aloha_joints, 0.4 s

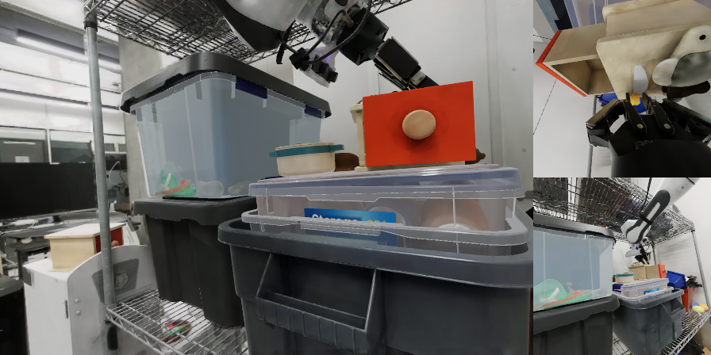R joints -1 29 -2 -74 -42 114 90, 761 -175 378, 21 -64 -74, 97 23 8, 33. Camera 273 -242 260, 77 64 -2, 64 -77 -6
[-0.014, 0.508, -0.040, -1.300, -0.730, 1.994, 1.563, 0.38]

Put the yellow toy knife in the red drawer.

[-0.013, 0.502, -0.040, -1.309, -0.732, 1.994, 1.564, 0.38]
